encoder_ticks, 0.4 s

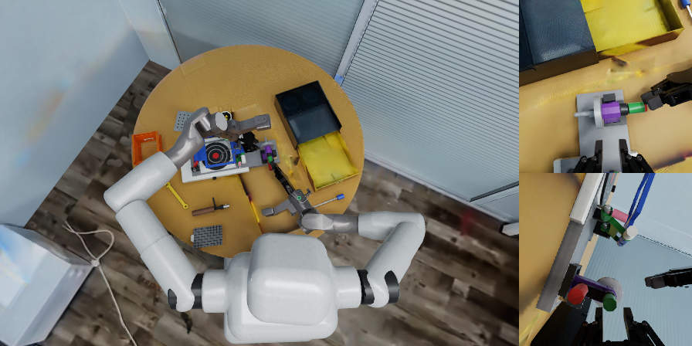R joints 48 44 -104 -110 -54 53 -3, 438 -16 101, 88 47 -10, -8 36 93, 25. L joints -94 37 101 -81 -51 33 -52, 501 53 161, 7 -53 -84, -100 -9 -2, 19. Camera 38 52 1227, 31 -1 -95, -2 -100 0
2593,2544,867,800,1428,2654,2010,25,975,2467,3194,1122,1469,2418,1461,19

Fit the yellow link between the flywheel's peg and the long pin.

2589,2546,869,796,1428,2651,2014,25,932,2538,3222,1073,1562,2363,1372,19
